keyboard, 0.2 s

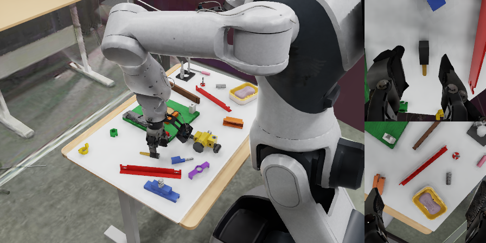R 121 620 1226, -42 91 0, -1 0 100, 109. L -89 843 863, 0 100 0, -30 0 -95, 40. Camera 883, 0 64 77, 100 0 0

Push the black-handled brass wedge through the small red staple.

R> x1 L> a1 f7 x1
